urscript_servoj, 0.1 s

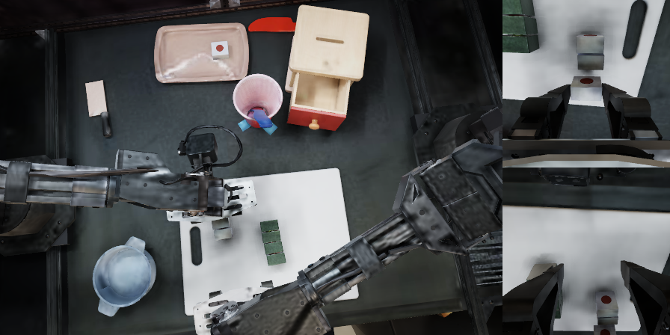R joints 24 43 -36 0 83 -69, -226 29 84, 0 -1 -100, -6 100 -1, 60. L joints -8 16 12 -1 59 -101, -59 60 75, -1 -3 -100, -6 100 -3, 39. Camera -111 -7 714, 19 -1 -98, -12 -99 -1
servoj([0.4204, 0.7443, -0.6369, 0.0062, 1.4568, -1.2017]) # right
rq_move(4) # right
servoj([-0.1356, 0.2738, 0.2100, -0.0132, 1.0356, -1.7642]) # left
rq_move(93) # left

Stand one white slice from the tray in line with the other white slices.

rq_move(0) # right
servoj([-0.1314, 0.3031, 0.2224, -0.0155, 1.0207, -1.7560]) # left
rq_move(255) # left
